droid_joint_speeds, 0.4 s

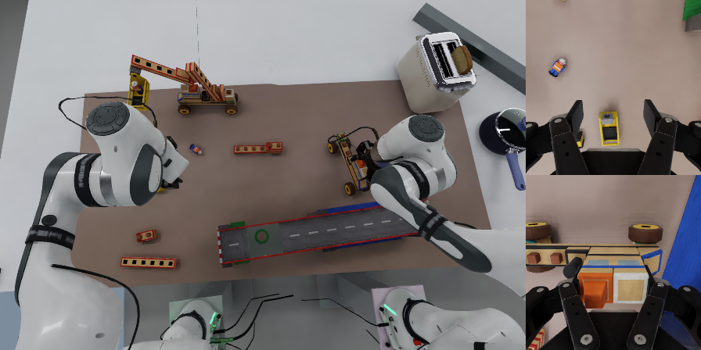R joints 24 2 -5 -119 0 121 96, 518 -219 125, 1 -1 -100, -97 -24 0, 64. L joints -3 -8 -4 -115 -1 107 83, 517 379 226, 0 0 -100, -100 -7 0, 68. Camera 324 140 934, 23 -2 -97, -5 -100 1

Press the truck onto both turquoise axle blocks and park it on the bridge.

[0.00, -0.04, 0.00, -0.04, 0.00, 0.00, 0.00, 0.73, 0.00, 0.00, 0.00, 0.00, 0.00, 0.00, 0.00, 0.22]
